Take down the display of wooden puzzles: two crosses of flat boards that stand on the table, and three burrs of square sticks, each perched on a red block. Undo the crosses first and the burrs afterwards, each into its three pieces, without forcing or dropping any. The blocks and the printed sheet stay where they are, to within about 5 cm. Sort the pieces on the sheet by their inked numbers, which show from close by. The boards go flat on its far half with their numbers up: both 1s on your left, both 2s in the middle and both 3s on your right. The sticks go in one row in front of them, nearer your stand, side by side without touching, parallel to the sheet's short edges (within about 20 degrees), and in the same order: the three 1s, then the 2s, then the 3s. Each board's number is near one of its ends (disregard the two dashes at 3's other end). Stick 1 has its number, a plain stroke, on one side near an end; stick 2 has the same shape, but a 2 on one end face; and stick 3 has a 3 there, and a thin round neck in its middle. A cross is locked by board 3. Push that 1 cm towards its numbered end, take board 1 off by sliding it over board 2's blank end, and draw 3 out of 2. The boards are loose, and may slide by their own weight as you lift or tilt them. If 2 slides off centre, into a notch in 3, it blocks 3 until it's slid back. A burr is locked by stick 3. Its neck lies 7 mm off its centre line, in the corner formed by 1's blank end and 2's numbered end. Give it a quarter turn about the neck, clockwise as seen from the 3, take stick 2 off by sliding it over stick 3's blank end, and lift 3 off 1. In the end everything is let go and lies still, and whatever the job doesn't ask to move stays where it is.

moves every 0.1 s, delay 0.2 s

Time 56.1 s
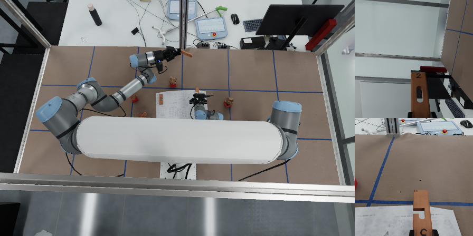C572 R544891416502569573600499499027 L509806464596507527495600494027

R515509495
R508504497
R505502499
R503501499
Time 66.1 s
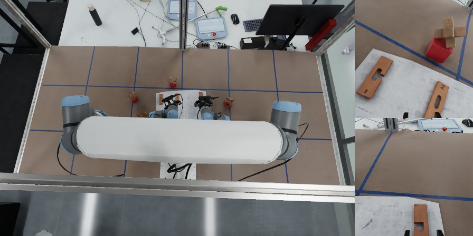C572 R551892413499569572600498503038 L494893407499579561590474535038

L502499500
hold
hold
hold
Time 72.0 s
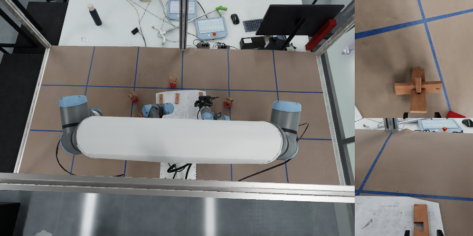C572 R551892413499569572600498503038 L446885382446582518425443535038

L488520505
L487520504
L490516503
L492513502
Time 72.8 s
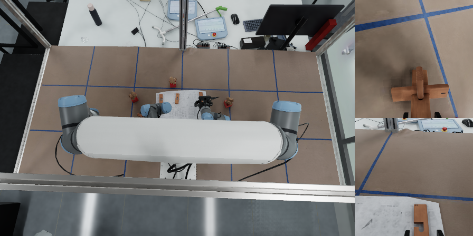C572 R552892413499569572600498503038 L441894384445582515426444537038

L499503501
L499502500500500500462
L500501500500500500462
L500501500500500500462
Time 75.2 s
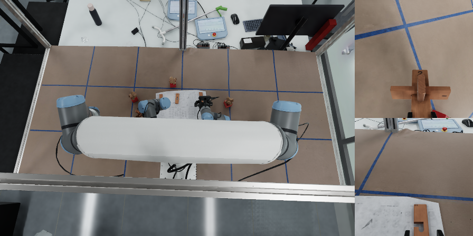C572 R552892413499569572600498503038 L440875384445582515426443537027

hold
hold
hold
hold
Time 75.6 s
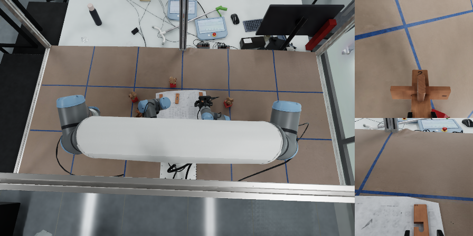C572 R552892413499569572600498503038 L440874384445582515426444537027

hold
L501501500
L503503502499502499490
L508505505498505497490
L515508508497508494490
L521510512496512492490
L528512515495515489490
L534513519495519487490
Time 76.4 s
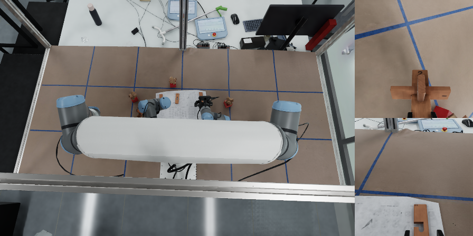C572 R552892413499569572600498503038 L442875385447583516426445539027

L540513522495523485490
L546512525495526484490
L551510527496530482490
L556508529497533481490
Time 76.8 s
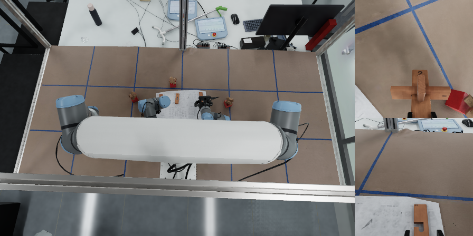C572 R552892413499569572600498503038 L451878389460589519428456553027

L560504531498537480490
L562499531501540480490
L564494532503543480490
L564488531506545480490
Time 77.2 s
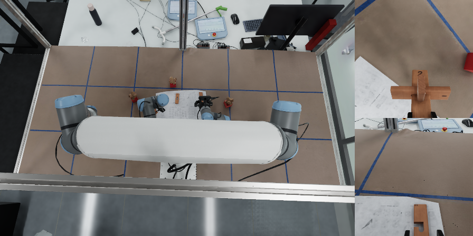C572 R552892413499569572600498503038 L465880395480595524439469573027

L564481530509546480490
L562475529513548480490
L560469527516548480490
L556463524520549481490
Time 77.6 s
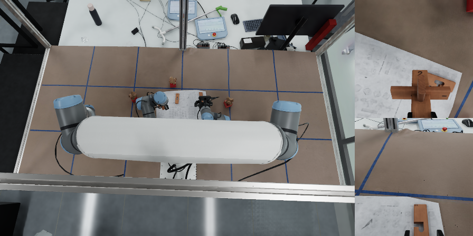C572 R552892413499569572600498503038 L481877402507595529465475590027

L552457521523549482490
L546452518526548482490
L541448514529546483490
L534445511532544484490
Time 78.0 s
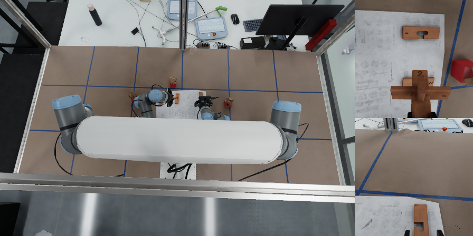C572 R552892413499569572600498503038 L496869408536587533498465594027

L528443507534542485490
L522442503536540485490
L516442500536537486490
L510443497537534487490
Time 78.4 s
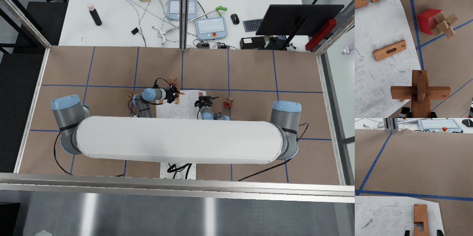C572 R552892413499569572600498503038 L506856410561571534524442578027

L505445494537531488490
L500448492536527488490
L497452491534524489490
L494457490532521490490
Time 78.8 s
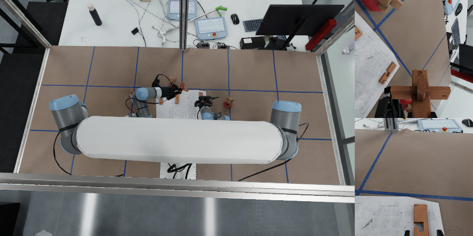C572 R552892413499569572600498503038 L509842410579552532534419548027

L492462490529518491490
L491467491526515492490
L491473492522512493490
L492479493518509495490
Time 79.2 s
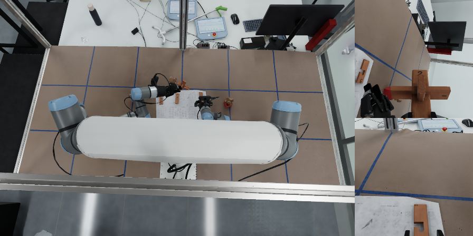C572 R552892413499569572600498503038 L508831407590535527531407518027

L493485495513506496490
L495491497508504498490
L496496499505502499490
L497499500
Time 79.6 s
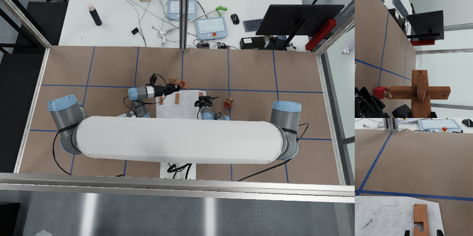C572 R552892413499569572600498503038 L507825405593526524526404501027

L498500500
hold
hold
hold
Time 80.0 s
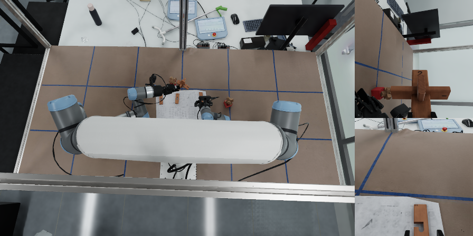C572 R552892413499569572600498503038 L506824405594524524525403498027

R499497501500499500500
R495488503498496502500
R488473506495490504500
R480453507492482507500
R472431506491474510500
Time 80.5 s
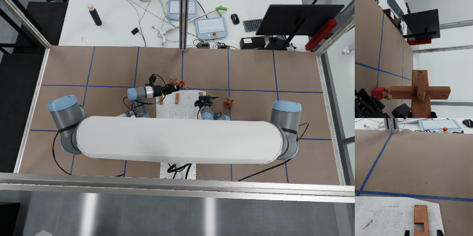C572 R551891413498569572600498505038 L506824405594524524526403497027

R465407502493465512500
R461385495497457514500
R461367485502451515500
R471393484504460512500
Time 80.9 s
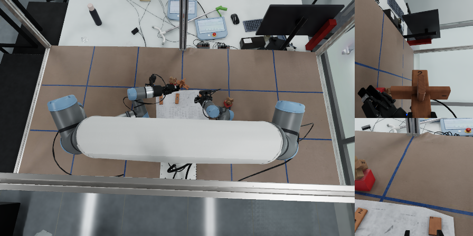C572 R545877415480573565597506523038 L506824405594524524526403497027

R475387475508458512500
R481387467512458511500
R486385461515458510500
R491394459516461509500
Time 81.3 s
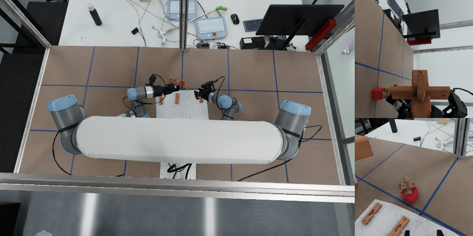C572 R537849412450568554581515556038 L506824405594524524526403497027

R495416464514469507500
R498444474510479505500
R500467484506488503500
R500483491503494501500
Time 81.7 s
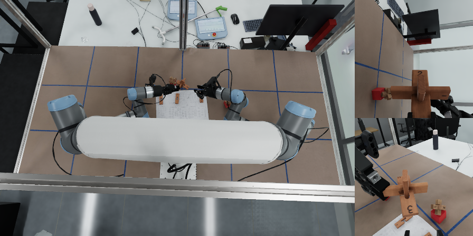C572 R534824404430558542558512580038 L506824405594524524526403497027

R500492496502497501500
R500496498
R500498499
hold
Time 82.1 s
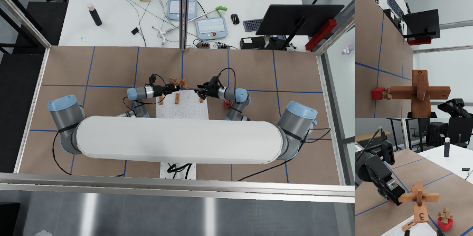C572 R534818401426555539552510585038 L506824405594524524526403497027

hold
hold
hold
R495504502500499500500
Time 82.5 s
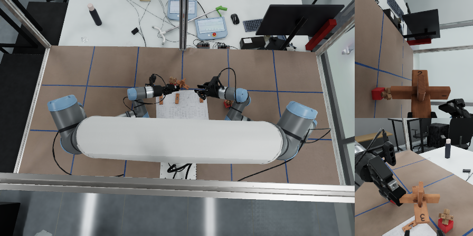C572 R534818401425554539551509585038 L506824405594524524526403497027

R491507504500498500500
R487511507501496501500
R484513508501495501500
R486511507501496501500
R486511508501496501500
R487511508501496501500
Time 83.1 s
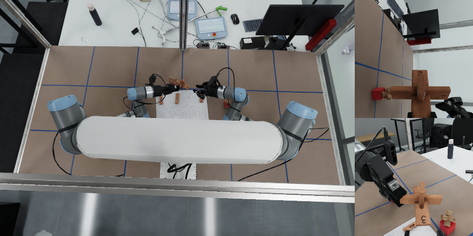C572 R531820402424554537549509587038 L506824405594524524526403497027

R487511509501496501500
R488511509501496502500
R489510508501497501500
R490510508501497501500
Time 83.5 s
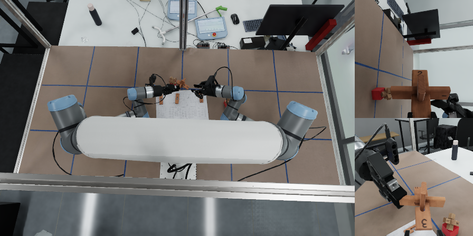C572 R528822403423553535546509588038 L506824405594524524526403497027

R491508507
R492507506
R492507505
R492506504
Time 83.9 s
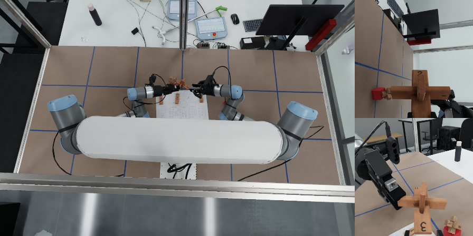C572 R526825406421552533544508590038 L506824405594524524526403497027

R492506503
R492505503
R493505502
R494504502
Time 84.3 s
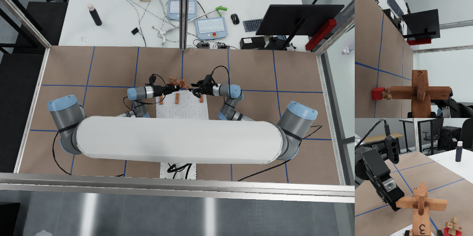C572 R524826407421551533543508590038 L506824405594524524526403497027

R494504502
R495504501
R495504501
R495504501
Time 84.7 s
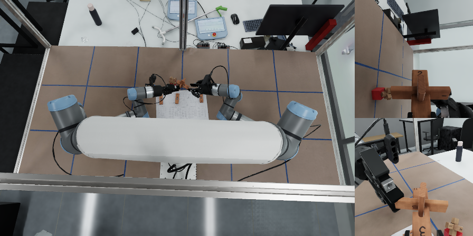C572 R523827407421551533543508590038 L506824405594524524526403497027

R495503501
R496503501
R496503501
R496503501
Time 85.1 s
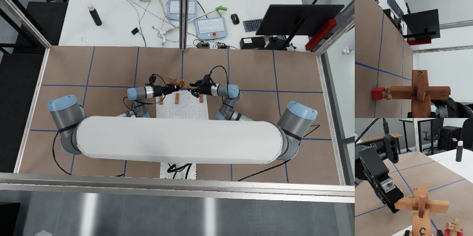C572 R522827408421551533543508590038 L506824405594524524526403497027

R496503501
R496503501
R496503501
R496503501
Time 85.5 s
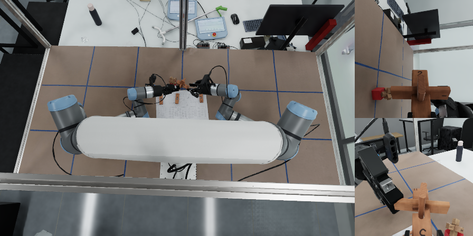C572 R521828408421551533543508590038 L506824405594524524526403497027

R497502500
R497502500
R498502500
R499501500500499501462
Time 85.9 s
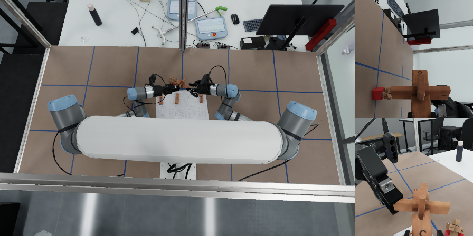C572 R521828408421551533543508590038 L506824405594524524526403497027

R499501500500500501462
R500500500500499501462
hold
R500500499500500500473
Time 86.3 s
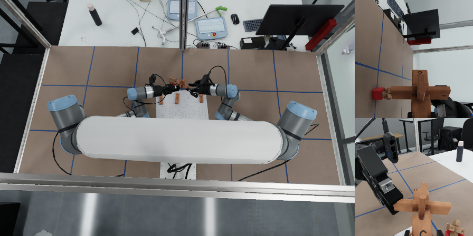C572 R520828408421551533543508590033 L506824405594524524526403497027

R501500499500500500473
R501500499500500499473
hold
L500500500500500500514
L499500500500500500513
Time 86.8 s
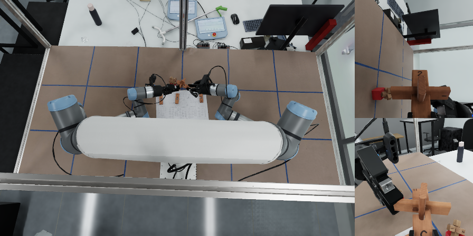C572 R520828408420551533542508590027 L506824405594524524526403497027

L499500500500500500513
L499500500500500500513
L495499499500500500509
L492498498
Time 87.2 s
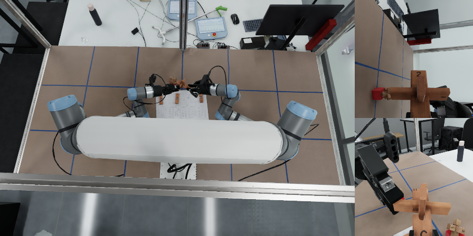C572 R520828408421551533542508590027 L506824405594524524526403497036

L488496497
L487495496
L486495495
L487495496
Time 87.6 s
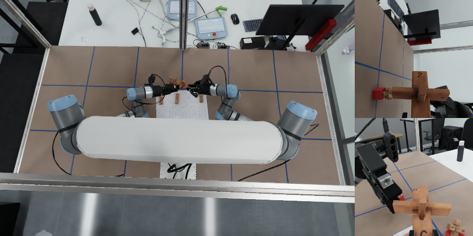C572 R520828408421551533542508590027 L504824405594525524526403498041

L488495496
L489496496
L490496497
L491496497
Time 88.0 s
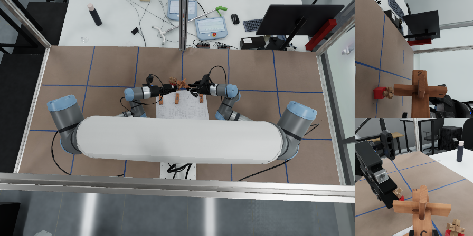C572 R520828408421551533543508590027 L501823404594525524526403498041

L492496497
L492496497
L493497497
L494497498
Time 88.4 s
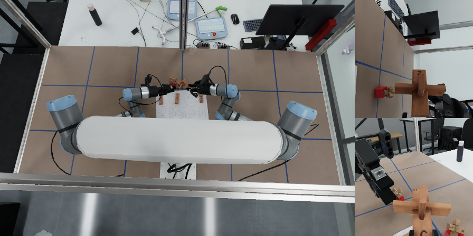C572 R520828408421551533543508590027 L499823404594525524526403498041

L494497498
L495497498
L495497498
L495497498
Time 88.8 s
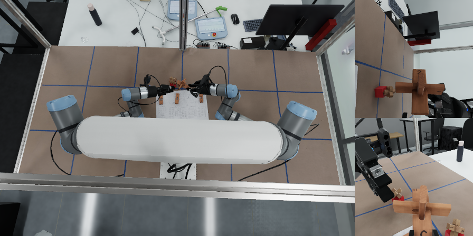C572 R520828408421551533543508590027 L498822403594525524526403498041

L496497498
L496498499
L496498499
L496498499
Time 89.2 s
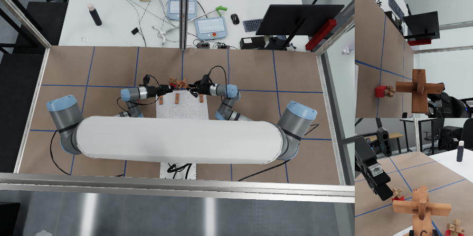C572 R520828408421551533543508590027 L496822403594525524526403498041

L496498499
L496497498
L496497498
L496497498
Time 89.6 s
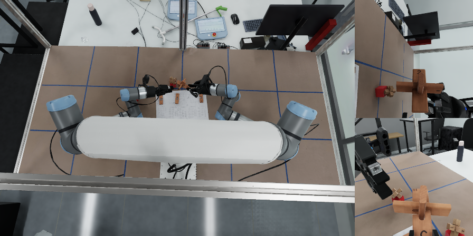C572 R520828408421551533543508590027 L495822403594525524526403498041

L497498499
L498498499
hold
hold
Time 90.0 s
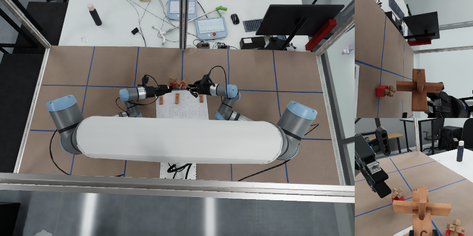C572 R520828408421551533543508590027 L494822402594525524526403498041

hold
R502503504500503500490
R509511513499510497490
R520521524500520494490
R534530533501530491490
R545534537502535488490
R551533535504535487490
